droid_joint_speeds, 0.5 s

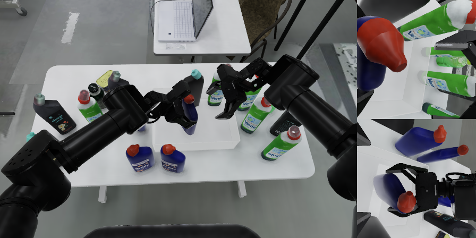R joints -68 -36 80 -56 -28 -3 74, 543 -146 200, -14 64 -75, 98 21 0, 97. L joints -56 16 -71 -64 34 28 -32, 558 -81 125, 19 -71 -67, -96 -26 0, 86. Camera 146 -7 851, 47 -3 -88, -2 -100 2

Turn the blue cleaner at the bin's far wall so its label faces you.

[0.00, 0.00, 0.00, 0.00, 0.00, 0.00, 0.00, 0.09, 0.20, 0.05, 0.33, -0.27, 0.26, 0.40, 0.78, 0.58]
